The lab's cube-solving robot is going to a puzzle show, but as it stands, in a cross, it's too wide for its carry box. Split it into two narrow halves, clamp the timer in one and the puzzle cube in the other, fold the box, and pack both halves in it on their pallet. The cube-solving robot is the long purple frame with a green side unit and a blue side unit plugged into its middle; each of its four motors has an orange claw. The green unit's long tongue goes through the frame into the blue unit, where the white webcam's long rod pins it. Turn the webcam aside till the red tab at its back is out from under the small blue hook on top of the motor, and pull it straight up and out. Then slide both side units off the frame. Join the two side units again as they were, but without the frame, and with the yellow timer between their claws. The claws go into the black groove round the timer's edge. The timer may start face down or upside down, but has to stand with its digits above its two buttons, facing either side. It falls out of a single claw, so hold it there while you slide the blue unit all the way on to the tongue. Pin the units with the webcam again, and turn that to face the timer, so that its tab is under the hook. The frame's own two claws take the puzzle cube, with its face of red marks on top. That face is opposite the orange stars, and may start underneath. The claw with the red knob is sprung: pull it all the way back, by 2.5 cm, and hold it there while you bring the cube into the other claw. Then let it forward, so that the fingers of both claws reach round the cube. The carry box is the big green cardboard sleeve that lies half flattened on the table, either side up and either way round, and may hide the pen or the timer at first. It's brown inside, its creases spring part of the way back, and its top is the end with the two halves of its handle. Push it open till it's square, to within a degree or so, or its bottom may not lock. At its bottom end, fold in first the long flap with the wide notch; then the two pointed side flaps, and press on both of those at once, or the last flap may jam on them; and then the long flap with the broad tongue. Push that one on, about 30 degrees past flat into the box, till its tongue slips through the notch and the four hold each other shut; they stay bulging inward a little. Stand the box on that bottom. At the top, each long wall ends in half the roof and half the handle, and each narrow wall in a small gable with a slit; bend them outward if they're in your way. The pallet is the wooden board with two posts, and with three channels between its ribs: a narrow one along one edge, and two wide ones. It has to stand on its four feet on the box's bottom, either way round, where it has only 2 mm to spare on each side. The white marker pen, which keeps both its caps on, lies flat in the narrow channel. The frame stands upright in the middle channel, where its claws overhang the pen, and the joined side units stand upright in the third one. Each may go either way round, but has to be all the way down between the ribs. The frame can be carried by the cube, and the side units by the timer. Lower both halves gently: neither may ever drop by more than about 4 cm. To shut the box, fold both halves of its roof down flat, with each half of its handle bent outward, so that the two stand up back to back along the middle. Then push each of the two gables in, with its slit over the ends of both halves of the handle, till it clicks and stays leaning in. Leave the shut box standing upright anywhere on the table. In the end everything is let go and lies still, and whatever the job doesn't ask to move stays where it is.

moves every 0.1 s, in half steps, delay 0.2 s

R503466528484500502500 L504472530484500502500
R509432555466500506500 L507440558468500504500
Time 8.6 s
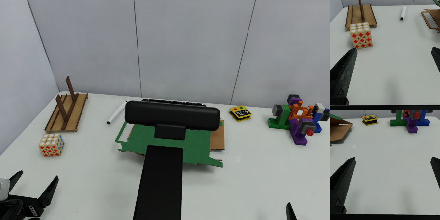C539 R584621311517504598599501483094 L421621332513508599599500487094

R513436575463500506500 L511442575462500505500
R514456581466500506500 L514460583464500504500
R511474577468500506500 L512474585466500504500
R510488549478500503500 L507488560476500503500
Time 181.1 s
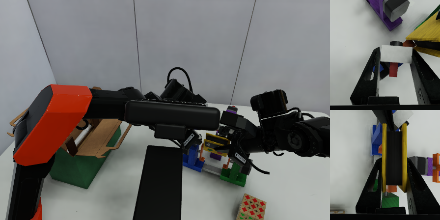C539 R538613353444568548538469587024 L524617362562572531547499411034

R504500518477500513490
R502496516481500512490
R500496514487498512490
R499498512493498509490
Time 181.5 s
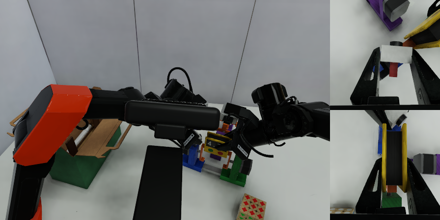C539 R539615355439571535540490591024 L524617362562572531547499411034

R499498510497498506490
R499492508
R497486506
R497482506506500503490
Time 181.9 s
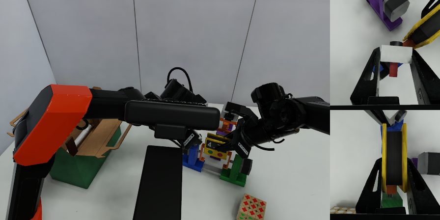C539 R540617355436571528539499592024 L524617362562572531547499412034

R497482506506500503490
R497482506506500503490
R497482506506500503490
R497482506506500503490
R497486504506500503490
R498490504
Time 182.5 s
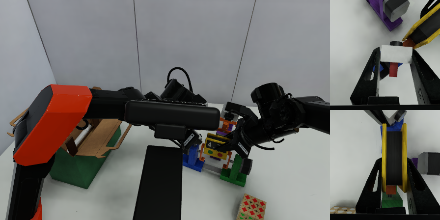C539 R540617356436571528539499592024 L524617362562572531547499412034

R498492502
R498492502
R498492502
R498492502
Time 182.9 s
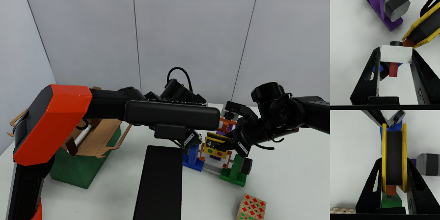C539 R539617356435571528539499592024 L524617362562572532547499412034

R498492502
R498492502
R498494502
R500496500
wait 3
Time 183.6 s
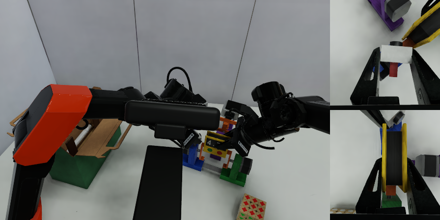C539 R539616356435570529539498592024 L524617363561572532547499412034

hold
R500512500498500498490
R502526500498500496490
R502538500
R504546498
R504546498495500495490
R503544496496500497490
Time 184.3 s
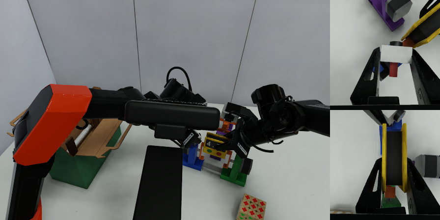C539 R539619357435569531539496592024 L524617363561572532547499412034

R502538496496500497490
R502532496494500497490
R502528496494500497490
R502526496
